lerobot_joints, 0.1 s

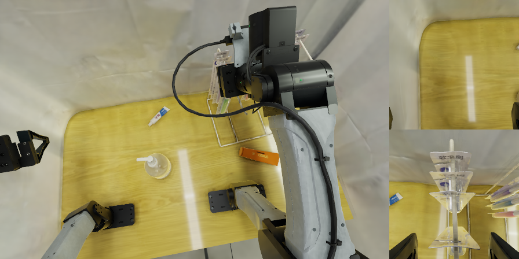R joints 0 71 89 -70 -4 -5, 300 -218 321, 61 7 -79, 11 -99 0, 60. L joints 23 62 92 -91 9 19, 191 279 327, 50 3 -86, 3 -100 -2, 98. Camera 39 -88 723, 32 -4 -95, -14 -99 -1
{"right_j1.pos": 0.1, "right_j2.pos": 71.5, "right_j3.pos": 89.1, "right_j4.pos": -69.7, "right_j5.pos": -3.8, "right_j6.pos": -4.8, "right_grip.pos": 61, "left_j1.pos": 22.5, "left_j2.pos": 62.3, "left_j3.pos": 91.9, "left_j4.pos": -90.9, "left_j5.pos": 9.4, "left_j6.pos": 18.9, "left_grip.pos": 100}

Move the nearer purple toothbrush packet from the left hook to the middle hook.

{"right_j1.pos": 0.6, "right_j2.pos": 73.3, "right_j3.pos": 89.9, "right_j4.pos": -67.4, "right_j5.pos": -2.4, "right_j6.pos": -3.4, "right_grip.pos": 63, "left_j1.pos": 22.5, "left_j2.pos": 62.3, "left_j3.pos": 91.9, "left_j4.pos": -90.9, "left_j5.pos": 9.4, "left_j6.pos": 18.9, "left_grip.pos": 100}
